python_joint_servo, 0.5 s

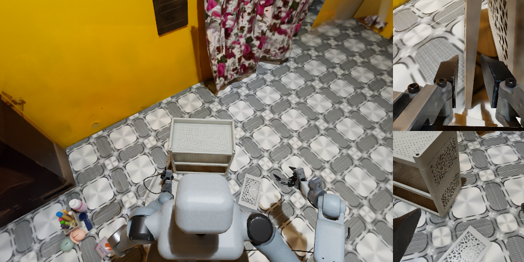R joints -134 50 110 123 53 -34 -52, 298 -437 526, 73 35 -59, 42 -91 -2, 101. L joints 71 -62 7 -82 -20 -3 -35, 474 225 113, 91 7 -41, -3 -97 -25, 22. Camera -104 22 1591, 52 -1 -86, 1 -100 1
right.servo_j([-2.345, 0.867, 1.923, 2.142, 0.919, -0.585, -0.914])
right.gripper.move(0.101)
left.servo_j([1.238, -1.074, 0.129, -1.431, -0.353, -0.055, -0.603])
left.gripper.move(0.022)

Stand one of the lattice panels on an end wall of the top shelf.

left.servo_j([1.212, -1.082, 0.126, -1.413, -0.360, -0.043, -0.591])
